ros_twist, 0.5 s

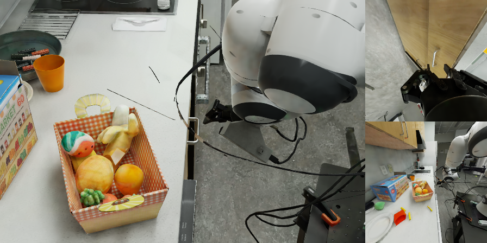R 476 -267 134, 67 -28 -69, 75 22 63, 50. Camera 216 692 959, 27 -73 -63, -94 -34 0

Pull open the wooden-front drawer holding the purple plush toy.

twist: {linear: {x: 0.053, y: -0.010, z: -0.063}, angular: {x: -0.01, y: 0.01, z: -0.01}}
gripper: {position: 0.031}
